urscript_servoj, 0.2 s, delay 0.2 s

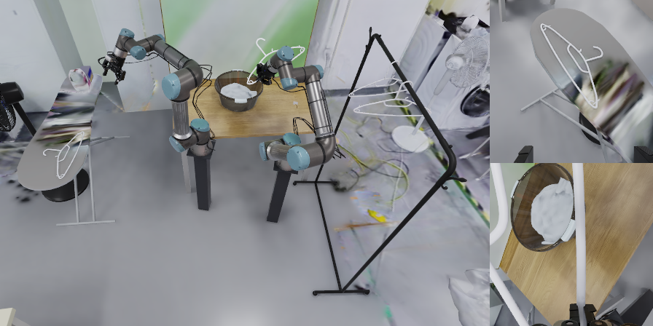R joints 120 -139 99 -85 -82 255, 100 -33 539, 41 40 -82, -54 -61 -57, 7. L joints 145 -92 91 -97 -59 76, 76 862 394, -33 41 -85, 37 88 28, 87. Camera -1387 -127 1539, 65 5 -76, 16 -98 7
servoj([2.0959, -2.4232, 1.7279, -1.4768, -1.4260, 4.4518]) # right
rq_move(234) # right
servoj([2.5222, -1.6093, 1.5830, -1.7005, -1.0343, 1.3245]) # left
rq_move(1) # left

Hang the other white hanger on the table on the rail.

servoj([2.0122, -2.7927, 1.8049, -1.3908, -1.4360, 4.6528]) # right
rq_move(254) # right
